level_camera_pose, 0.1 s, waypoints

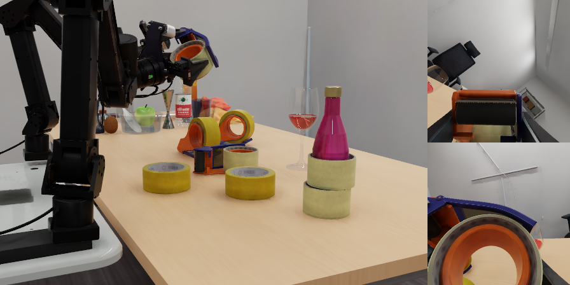R -51 18 1122, 77 -22 60, 64 17 -75, 85. L -68 -21 1202, 94 -31 -15, -34 -79 -51, 60. Camera 288, 0 18 98, 100 0 0
R487505530577478560564517425085 L483495551594469485466421449060

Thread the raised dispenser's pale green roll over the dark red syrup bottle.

R485497527577478559563518425043 L483495551594470486467420449019
